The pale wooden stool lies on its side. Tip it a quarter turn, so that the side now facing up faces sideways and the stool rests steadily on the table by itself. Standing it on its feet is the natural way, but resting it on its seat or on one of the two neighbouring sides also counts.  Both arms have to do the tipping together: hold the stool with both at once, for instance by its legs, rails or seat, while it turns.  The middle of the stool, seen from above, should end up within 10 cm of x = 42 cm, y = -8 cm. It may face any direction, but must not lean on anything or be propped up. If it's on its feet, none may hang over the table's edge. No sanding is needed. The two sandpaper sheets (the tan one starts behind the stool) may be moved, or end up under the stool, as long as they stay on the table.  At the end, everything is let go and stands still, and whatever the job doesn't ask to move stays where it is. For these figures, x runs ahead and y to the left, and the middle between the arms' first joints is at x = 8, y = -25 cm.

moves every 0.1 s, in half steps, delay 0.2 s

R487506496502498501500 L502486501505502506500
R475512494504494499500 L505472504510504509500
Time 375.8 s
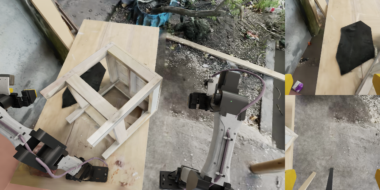C560 R565664340504588548600501491094 L370665354507555583600497494094

R450522487510490501500 L513446504518508518500
R431522479516486501500 L522422504527512527500
R444514479515490500500 L526422504526512526500
R446516478514490502500 L538418499527514527500
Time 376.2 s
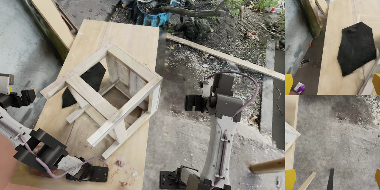C560 R560668340501587549600501496094 L369663355505553585600501493094

R441524480516490503500 L540420499529516528500
R449524481512492502500 L534438498525514522500
R448522478514492502500 L543440494525518522500
R443526481518490503500 L548438493526520526500
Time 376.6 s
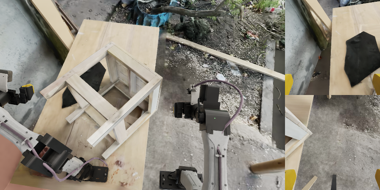C560 R549672337495583556600502506094 L372652355503541591598517490094

R456524481513492504500 L543448494520518523500
R454526478515492505500 L551446490524518526500
R447530480517488505500 L556446487525520528500
R456526481513490504500 L550458488520518523500
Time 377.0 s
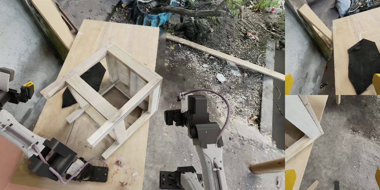C560 R539676334488576563599503515094 L377643355505531595594531485094

R456526481513490504500 L556458486521520527500
R449530481519488506500 L563462485522522530500
R440540476519484508500 L575466481523526534500
R441540474519484508500 L582468478524528538500
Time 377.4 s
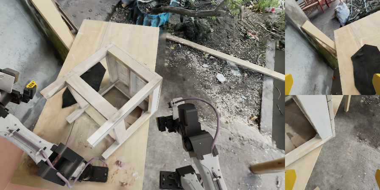C560 R530680331480571568597504525094 L383638353508523597588543482094

R442540477519484508500 L586478478525530541500
R442540477519484508500 L588488478523530540500
R444540477521484508500 L588500476522530540500
R444540477519484508500 L588506476521528542500
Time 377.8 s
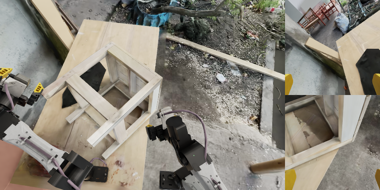C560 R517687327466561571592505540094 L393635350516513598576562479094

R447542476519484508500 L587514476523528542500
R445540475519484508500 L585520475523528542500
R444544471519484508500 L583530475521526542500
R444542471519484508500 L580534476521526542500
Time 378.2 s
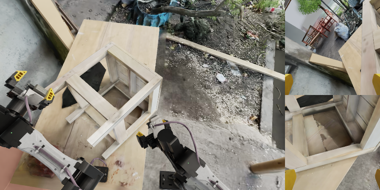C560 R504694321450548572583505555094 L407637346527506596555581479094

R470530483513494504500 L557522484516520530500
R472530483514496502500 L555524483516518530500
R458534479515492505500 L560532480517520532500
R453542476516490503500 L568544476521522535500
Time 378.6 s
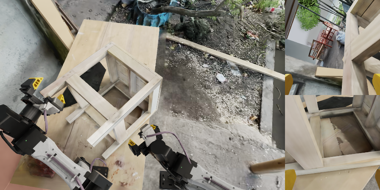C560 R495698317440539570577504564094 L416641343536503593539590482094

R463546478515492498500 L566540476522522538500
R481534488512498495500 L551530482517518528500
R488526492510500495500 L542524485515516525500
R490518497509500497500 L535524488513512520500
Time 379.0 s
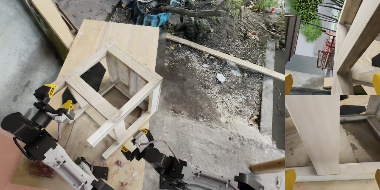C560 R486703312433530567571503570094 L426648339544501590521597488094

R490514497509500498500 L536522486513512520500
R492516498509500497500 L531516488511512518500
R495514496507500496500 L526512491510510516500
R499512498506502495500 L521510492507508512500
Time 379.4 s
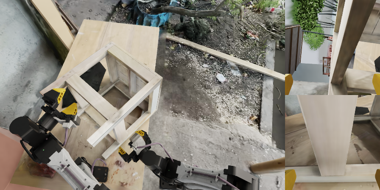C560 R483705311432527568570500571094 L430652338549500587511599493094

R500510500505502497500 L519508491507506511500
R498508501506502500500 L521510492509506511500
R498510501505502497500 L521512492509508511500
R498512499506500495500 L521512492506508508500
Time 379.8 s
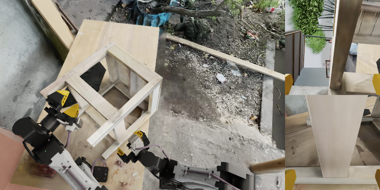C560 R481706311431526568570499571094 L433653337552500586505600497094

R502508499 L514508494503506505500
R504506499 L512502495503504505500
R505506497 L509502497
R504502499 L509500497
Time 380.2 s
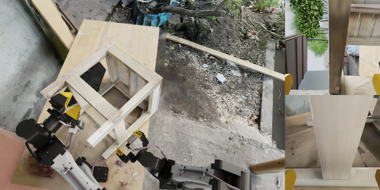C560 R480707311431525568570498572094 L434655336554500584501600499094

R504502499 L507498496
R504502499 L507498496
R504502499 L507498496
R504502499 L507498496
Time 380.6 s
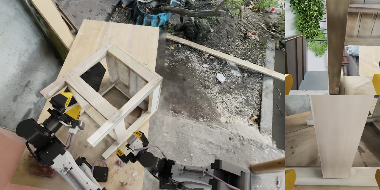C560 R480707311431525568570497572094 L435655336554500584501600499094

R504502499 L507498496
L507498496
L507498498
L504500499
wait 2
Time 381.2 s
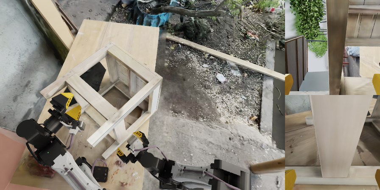C560 R481708311432525568570496571094 L435655336554500584500600500094

hold
R494500505499500502500 L507500506
R490500512501500504500 L513500512
R479506523502498507500 L524500524
R473510527504496507500 L523500534500492500500
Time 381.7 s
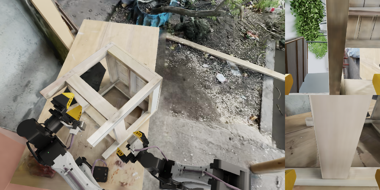C560 R480707311431523569570497571094 L438655336558500582500600500094

R479518521502494501500 L512500531500486500500
R478516517502492499500 L501500532500482500486
R476506518503492503500 L499500531500484500486
R473506519503492503500 L500502529500486500493
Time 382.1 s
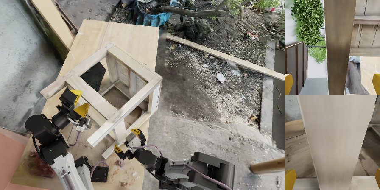C560 R477708315431518570571498571094 L443655339560500580500600500091

R474504517501494502500 L496502526500486500500
R475496515503494505500 L494502525500486500500
R471488519504494507491 L495502524500488500476
R471486521504494507491 L495502524500490500476
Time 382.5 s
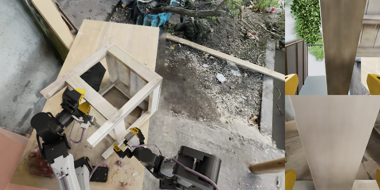C560 R476710317430517569570498572094 L446655341558500582500600500081

R471488521504494507495 L495502524500490500490
R474488517502494507500 L494504521498490499500
R478490512501496504460 L491502516500492500460
R481486509503496505460 L488502513500492500460
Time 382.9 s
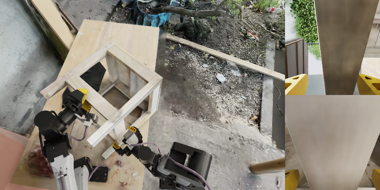C560 R474710319428514568569498573085 L447655343556500583499600500057

R483486507503498505460 L488502511500494500465
R486488511501498504460 L488496511502492499478
R486488511501498504460 L488496511501492498478
R486486511501498504460 L488496511501492498478
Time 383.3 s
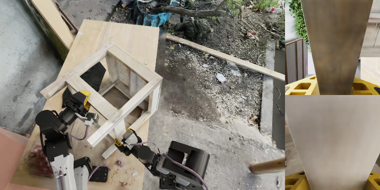C560 R473711319427514567568498574052 L447656344556501583499600500023

R486486511 L488496511501492498490
R486486511 L488496511501492498490
R486486511 L488496511501492498490
R486486511 L489496509501492498490
R486486511 L488496511501492498490
R486486511 L489496509501492498490
R486486511 L489496509501494498490
R486486511 L489496509501494498490
R488476513 L485490516497492495490
R489464516 L480486523494490492490
R492434521503496505490 L465474540488482484490
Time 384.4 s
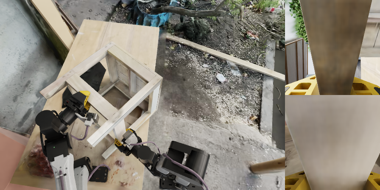C560 R473711319427514567568498574052 L447656344556500583499600500023

R493406523508494509490 L452460550482476476490
R493404517511494512490 L453460546482476476490
R497392518516494515490 L448458549480470469490
R503376520520494516490 L443454552477466464490
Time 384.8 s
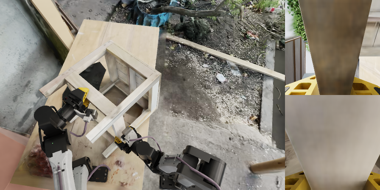C560 R473707322427520565567500575052 L446654348555503584501600496023

R503376518522494517490 L441456549478464462490
R506364521525496516490 L440456549477462458490
R513354525525496514490 L439454551476462455490
R517340528527496514490 L438450553473460450490
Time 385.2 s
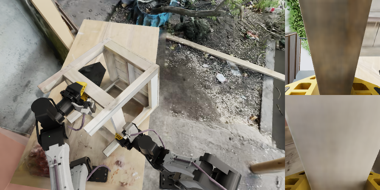C560 R474701323425523562564501577052 L444651352553505585505599491023

R511356520530496517490 L441458543478462456490
R513350520532496518490 L442458541476460453490
R518342524531496515490 L442458541476460449490
R513348520533496516490 L443460537477462451490
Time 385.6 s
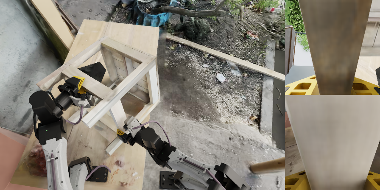C560 R476695326423526559561503579052 L442648356550507586511598485023

R515340521534496519490 L441462537476460447490
R512352516534498519490 L445466530479462452490
R515342519534496519490 L443466531476462447490
R512352516536498519490 L446470526479462450490
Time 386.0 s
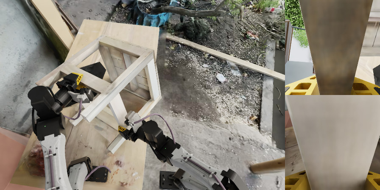C560 R478689328422530555559504581052 L441646359547509588517597481023

R515342519536496519490 L443468529477462445490
R514350515535498521490 L447470524478464448490
R511354512537500522490 L449472522479464450490
R512350514536498519490 L450474521479464446490
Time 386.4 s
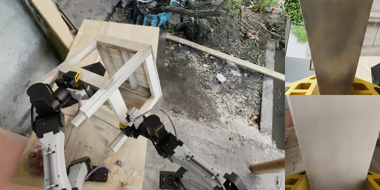C560 R479686330421532552556504583052 L439645361545510589521595478023

R513352512534500519490 L450474521479464446490
R511358512535500521490 L453474519480466448490
R512350516535498521490 L450476521477464445490
R512352514535498521490 L453476519479466446490
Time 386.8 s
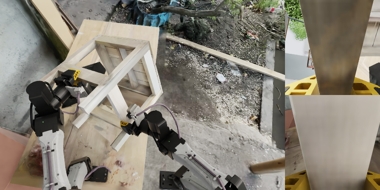C560 R480683331420533550554504584052 L438644362543511590525594476023

R509356513535500521490 L453476517481466446490
R510352516534498519490 L453480517479466444490
R510354516534500519490 L453480517479466444490
R511344520532496518490 L450480521477464439490
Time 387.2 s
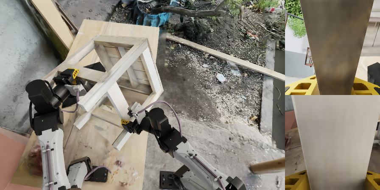C560 R481680332419533549553505585052 L437644363541512590528592475023

R509352517534498519490 L453482517477466443490
R506358514534500520490 L456482516479468446490
R507352517534498519490 L456486514478468441490
R507354517532498518490 L457486512479468444490
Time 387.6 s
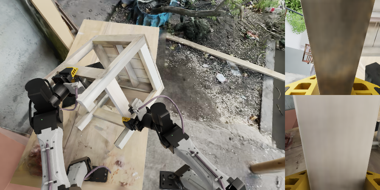C560 R482677333418534546550505586052 L436644364539513591533590473023

R506358514534498520490 L459486513479470444490
R506350516534498520490 L457488510478470441490
R506352514532498520490 L459488511478470441490
R505356512534500520490 L462488509479472444490
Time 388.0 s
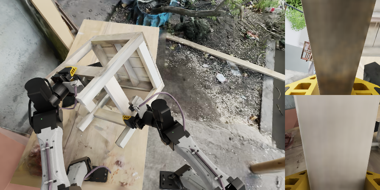C560 R483675335418536543548506587052 L435644365537513592537589472023

R506350514532496520490 L462492508477472439490
R507352512532498520490 L464494508478472441490
R507356512534500520490 L467492507479474444490
R507352512532498520490 L467498507477474439490
